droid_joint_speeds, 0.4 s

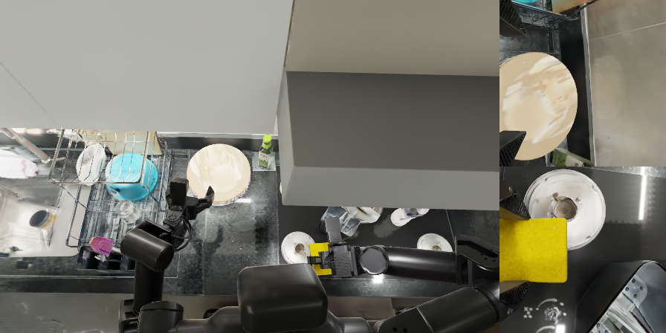R joints -92 -72 133 -139 -123 10 -58, 247 -220 63, 17 2 -99, 6 -100 -1, 69. L joints 0 19 9 -143 46 80 22, 476 226 210, 80 -12 -59, -15 -99 0, 103. Camera 36 54 1279, 43 -1 -90, -1 -100 1

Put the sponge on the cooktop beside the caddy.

[-0.06, -0.28, 0.07, 0.16, 0.20, 0.31, 0.27, 0.39, 0.00, 0.00, 0.00, 0.00, 0.00, 0.00, 0.00, 0.00]
